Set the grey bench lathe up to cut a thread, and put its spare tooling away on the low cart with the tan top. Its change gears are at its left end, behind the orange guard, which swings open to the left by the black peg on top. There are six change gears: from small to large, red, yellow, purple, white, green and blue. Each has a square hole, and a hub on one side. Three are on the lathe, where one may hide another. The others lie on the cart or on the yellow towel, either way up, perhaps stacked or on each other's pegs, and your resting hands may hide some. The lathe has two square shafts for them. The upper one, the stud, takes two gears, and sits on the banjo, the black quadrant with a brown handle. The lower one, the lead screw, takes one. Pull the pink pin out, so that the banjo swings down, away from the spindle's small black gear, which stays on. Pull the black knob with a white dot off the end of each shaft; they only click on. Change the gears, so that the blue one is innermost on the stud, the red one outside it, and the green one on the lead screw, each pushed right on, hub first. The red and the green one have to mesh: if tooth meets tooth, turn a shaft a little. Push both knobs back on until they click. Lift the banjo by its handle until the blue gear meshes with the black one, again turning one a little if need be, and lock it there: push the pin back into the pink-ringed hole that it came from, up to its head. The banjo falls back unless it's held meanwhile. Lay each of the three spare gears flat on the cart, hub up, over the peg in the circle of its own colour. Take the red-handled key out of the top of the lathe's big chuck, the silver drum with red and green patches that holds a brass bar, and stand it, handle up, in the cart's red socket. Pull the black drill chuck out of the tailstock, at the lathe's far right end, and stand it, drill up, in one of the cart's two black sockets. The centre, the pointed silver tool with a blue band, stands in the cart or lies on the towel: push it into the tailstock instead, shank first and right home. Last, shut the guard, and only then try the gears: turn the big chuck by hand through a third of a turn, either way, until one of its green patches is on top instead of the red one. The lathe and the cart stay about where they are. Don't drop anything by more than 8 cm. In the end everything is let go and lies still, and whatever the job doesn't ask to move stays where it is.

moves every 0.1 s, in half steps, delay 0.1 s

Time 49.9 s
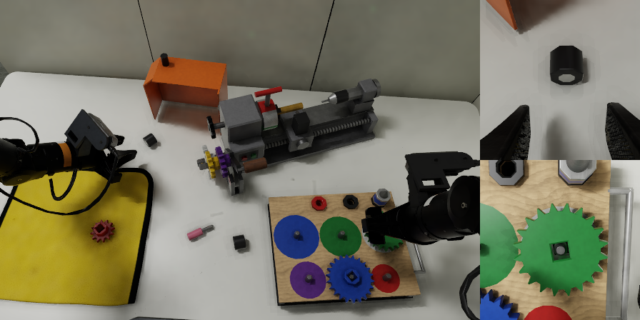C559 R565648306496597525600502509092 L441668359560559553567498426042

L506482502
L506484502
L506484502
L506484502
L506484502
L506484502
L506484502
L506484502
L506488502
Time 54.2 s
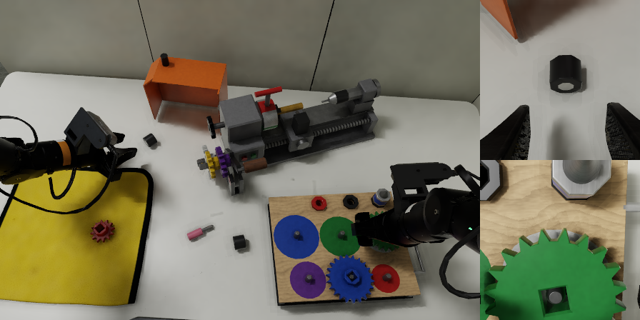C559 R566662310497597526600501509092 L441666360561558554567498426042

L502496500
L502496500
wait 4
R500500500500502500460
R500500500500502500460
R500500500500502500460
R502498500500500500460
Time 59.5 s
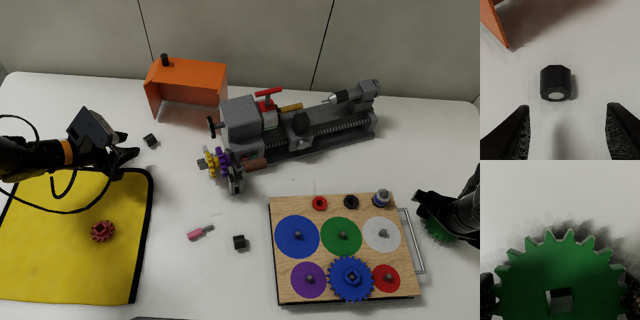C559 R601674317513597522584501446075 L444665359564557552564498423042

R500500500500500500515 L569460483502526498500
R498492498 L571460478502528500500
R496484496 L571462474500528502500
R496478494 L569464473502528502500
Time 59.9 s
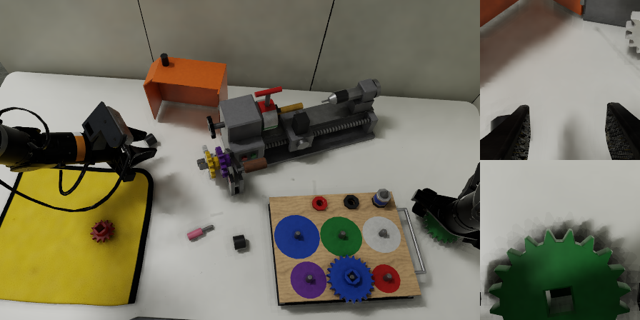C559 R601674317513597522584501446092 L454659355571556543554497416042

R492466490 L563478475502524504540
R489460487 L551492477502522504540
R489460485 L543500482502518504527
R487466487 L533504486502514504508
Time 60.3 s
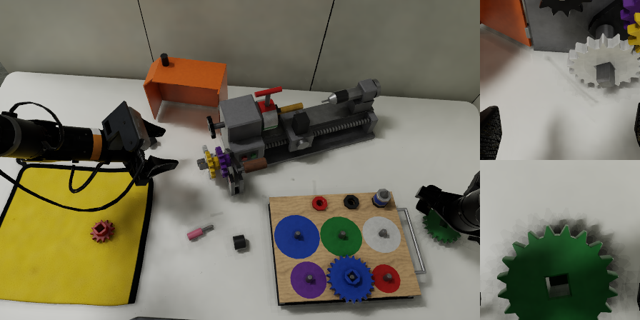C559 R601669317514596523584501445092 L466655350576556532540497408076

R487472489 L528504491502510502500
R490478491 L520506495502508502500
R490482492 L514510497500506502500
R490482494 L512512497500506504500
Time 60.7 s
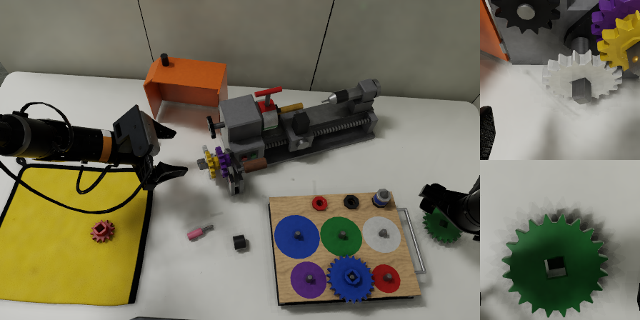C559 R600665315514596522584501445092 L471655346578556527533498406084

R490482496 L512514497500506502500
R490480496 L512516497500506502500
R490480496 L510518498502506502500
R492484498 L508512500
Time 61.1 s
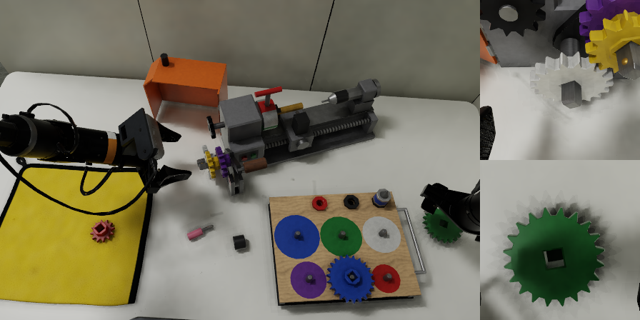C559 R600663314514597522584501445092 L473656345579557524530498405084

R492488502 L504508504
R492492502 L502506506
R494492504 L500506506
R494492504 L500504508
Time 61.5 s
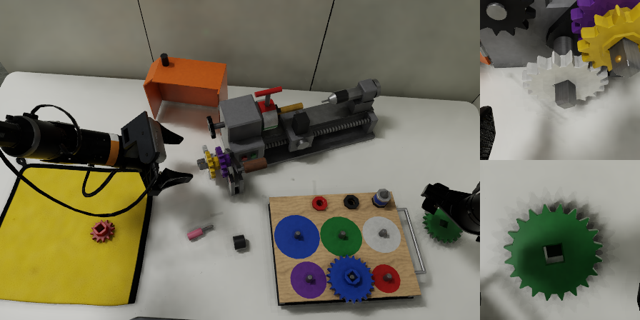C559 R600662314514597522583500445092 L474657344579557523529499404084

R494492504 L500504506
R494492504 L500504506
R494492504 L500504508
R494492504 L500504506
R494492504 L500504506
R496492504 L500504508
R496494504 L500504506
R498498502 L500504508
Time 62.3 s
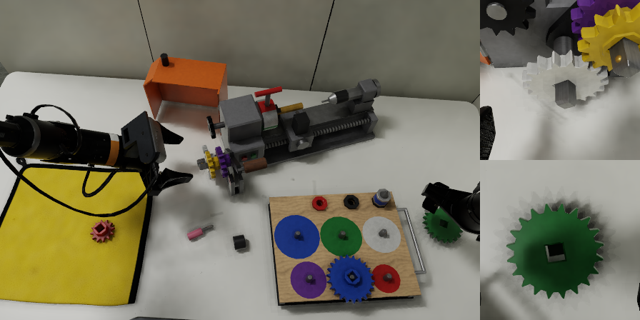C559 R599661314513597522583501445092 L474657344579557523529499404084

L500504506
L500504506
L500504506
L500504508
L500504506
L500504506
L500504506
L500504508
L500504506
L500504506
L500502506
L500502506
L500502506
L508508508500498500500
L514512509498498498500
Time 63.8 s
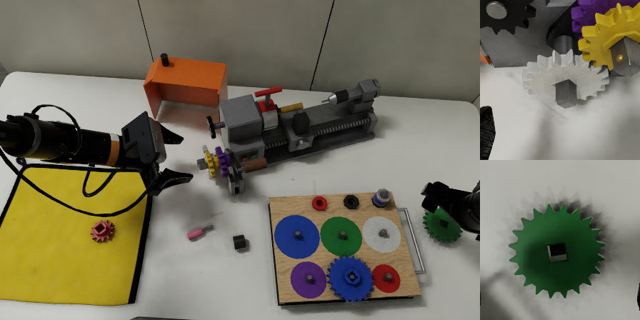C559 R599661314513597522584501445092 L474657344579557523528499404084

L527522511496500498500
L533528514496500498500
L533528512496498498500
L529526513
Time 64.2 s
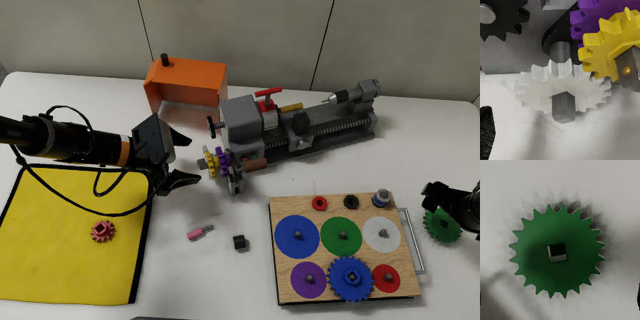C559 R599661314513597522584501445092 L478660345580557521528497404084

L523522513
L519518515
L515516513
L513516513
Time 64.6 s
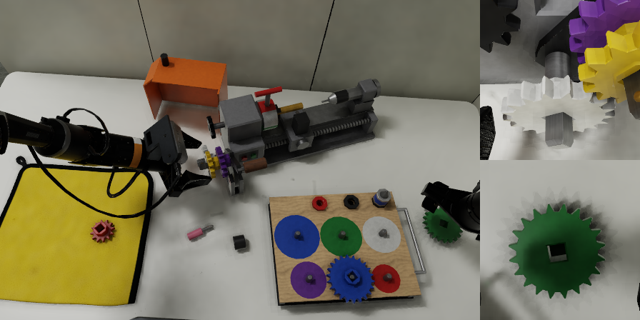C559 R599661314513597522584501445092 L483663346581556520528494404084

L507514512
L507514512
L507514512
L507514512
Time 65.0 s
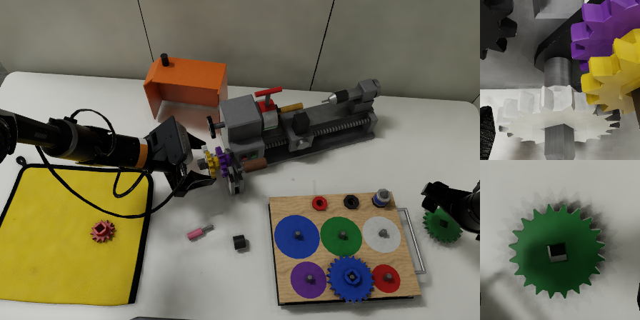C559 R599661314513597522584501445092 L485664346580556520528494404084

L502510510
L500508508
L498506508
L496506508
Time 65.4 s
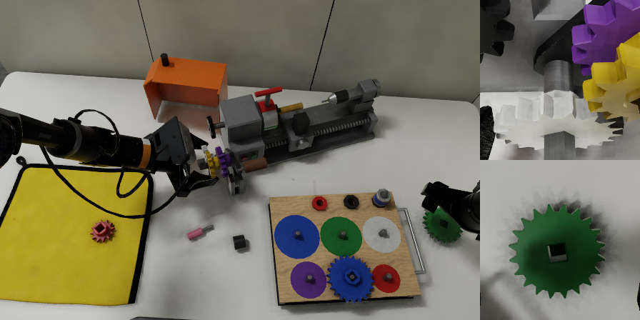C559 R599661314513597522584501445092 L486665347580556520528494404084

L496506508
L496506508
L496506508
L496506508
L498506508
L498504506
hold
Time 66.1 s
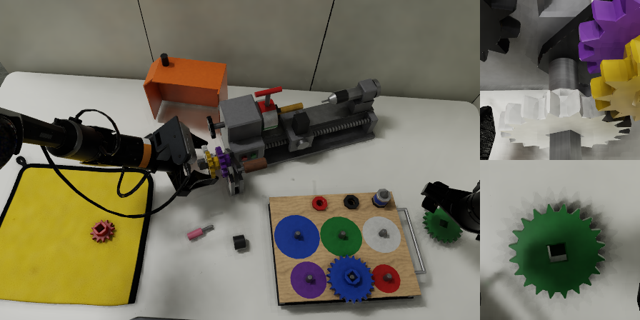C559 R599661314513597522584501445092 L486666347580557521529495404084

hold
hold
R488490505500504506500 L500502502500500500460
R478480509502510510500 L500502500500500498460
R445456521507520524500 L494500500500500500460
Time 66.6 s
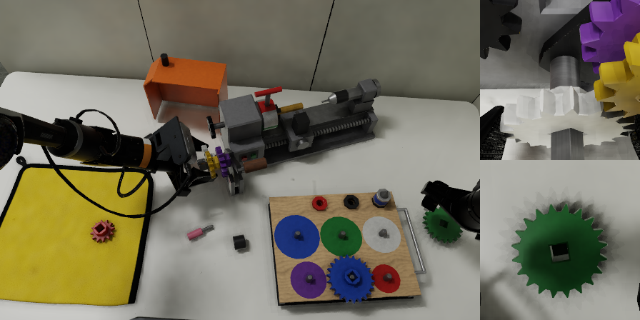C559 R599661314513597522583502445092 L486666347580557521529495404069

R415436528510528538500 L494496496500500498460
R388426534510532550493 L475496489500500498460
R371426532509532556493 L459496484500500500460
R363436531509528560482 L443498479
